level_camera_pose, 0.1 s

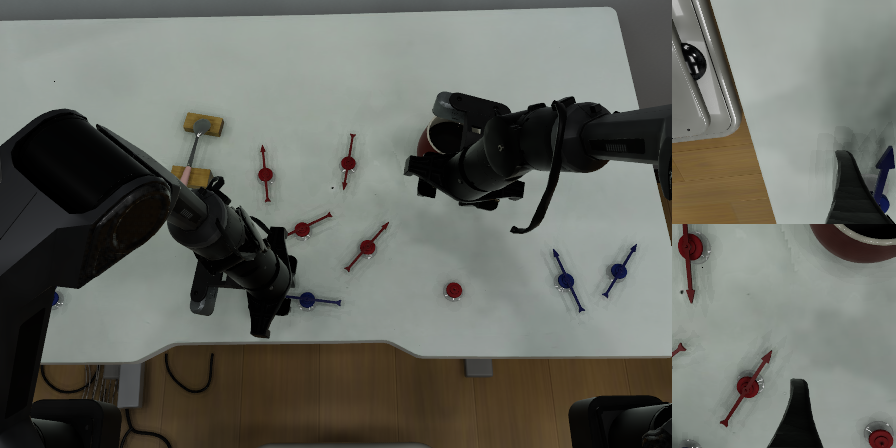R 137 730 320, -18 97 18, 97 21 -15, 51. L -78 834 206, 18 98 -3, 14 0 99, 29. Camera 855, -1 94 35, 100 1 0
R534683330482597518597521485051 L480708301518598497514500599029

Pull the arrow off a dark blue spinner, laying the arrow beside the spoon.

R526683325479595522598520505052 L479709302517599498513500599029
